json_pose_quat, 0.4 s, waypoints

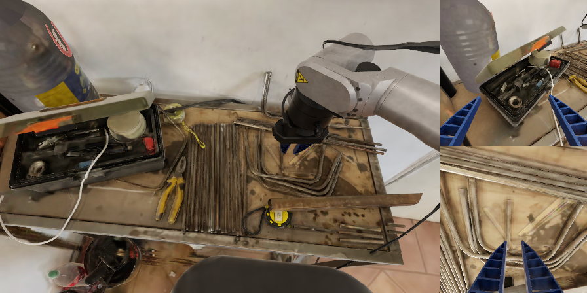R 438 -147 56, 1 -1 -100, 7 -100 1, 21. L 238 520 207, 86 -44 -26, -46 -89 -1, 102. Camera 124 11 622, 48 5 -87, 9 -100 0
{"right": {"position": [0.438, -0.147, 0.056], "rotation": [0.007, 0.999, 0.034, 0.005], "gripper": 0.021}, "left": {"position": [0.238, 0.520, 0.207], "rotation": [0.141, 0.771, -0.192, 0.591], "gripper": 0.102}}

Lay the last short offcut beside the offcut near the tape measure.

{"right": {"position": [0.445, -0.136, 0.048], "rotation": [-0.001, 1.000, 0.001, 0.002], "gripper": 0.022}}
